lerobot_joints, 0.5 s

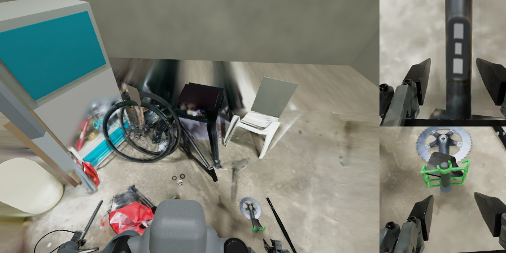R joints -145 32 49 85 64 23 -15, 138 -594 178, 69 0 -73, 1 -100 1, 50. L joints 93 -37 -30 -44 -25 2 19, 134 774 27, 33 29 -90, -14 -93 -35, 53. Camera -83 -20 1555, 68 0 -73, 2 -100 3
{"right_j1.pos": -145.3, "right_j2.pos": 31.7, "right_j3.pos": 49.2, "right_j4.pos": 85.1, "right_j5.pos": 64.3, "right_j6.pos": 23.1, "right_j7.pos": -15.4, "right_grip.pos": 50, "left_j1.pos": 92.8, "left_j2.pos": -37.5, "left_j3.pos": -30.0, "left_j4.pos": -44.3, "left_j5.pos": -24.8, "left_j6.pos": 1.6, "left_j7.pos": 18.8, "left_grip.pos": 52}

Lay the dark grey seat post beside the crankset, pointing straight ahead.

{"right_j1.pos": -145.3, "right_j2.pos": 31.7, "right_j3.pos": 49.2, "right_j4.pos": 85.1, "right_j5.pos": 64.3, "right_j6.pos": 23.1, "right_j7.pos": -15.4, "right_grip.pos": 50, "left_j1.pos": 95.3, "left_j2.pos": -37.8, "left_j3.pos": -30.7, "left_j4.pos": -43.6, "left_j5.pos": -25.0, "left_j6.pos": -1.2, "left_j7.pos": 19.0, "left_grip.pos": 52}
